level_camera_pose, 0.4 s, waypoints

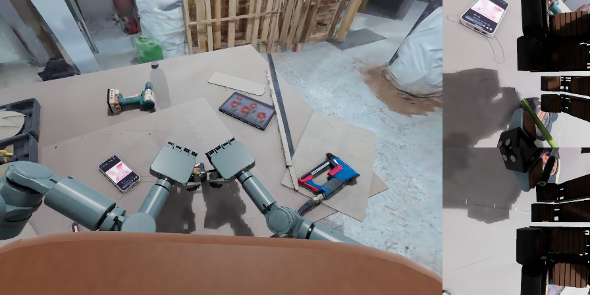R 7 618 384, 2 100 9, 14 8 -99, 5, tips -71 -83 98, -69 -100 104, -43 -100 95, -14 -82 61, 5 -92 53. L -100 611 368, -21 97 8, -6 -9 99, 24, tips -71 81 102, -71 113 107, -49 124 107, -12 82 61, 8 92 53. Base. Camera 687, 2 79 61, 100 -3 0
R502654346502600509514508401005t500500500i500500500m500500500r500500500l500500500 L475653342479597508494491599024t500500500i500500500m500500500r500500500l500500500 B500500500

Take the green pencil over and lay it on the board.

R502654346502600509514508401004i500499500 L473646341479597508494491599033t500499501i499503501m499503501
